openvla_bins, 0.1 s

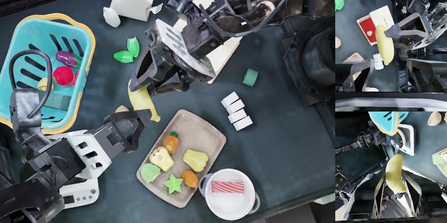R -43 -41 455, -76 45 47, 61 24 76, 27. L -51 14 419, 58 -51 63, 58 -28 -76, 55. Camera 707, 0 -17 -99

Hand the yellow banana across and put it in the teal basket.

128 128 128 128 128 128 0 131 126 131 128 128 128 222
